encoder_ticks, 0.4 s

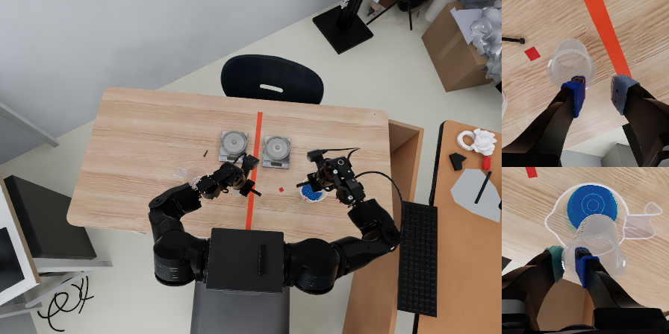R joints 47 59 -55 92 72 -6 -81, 261 -217 154, -3 9 -100, 34 -94 -10, 6. L joints -42 -22 64 87 -51 25 77, 254 25 93, 1 -15 -99, -49 -86 13, 23. Camera -7 -4 1182, 30 0 -96, 5 -100 1
2581,2721,1420,3098,2862,1978,1132,6,1569,1802,2780,3043,1468,2334,2927,23

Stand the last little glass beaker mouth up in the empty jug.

2605,2726,1387,3096,2875,1972,1142,0,1560,1812,2806,3038,1481,2339,2927,22
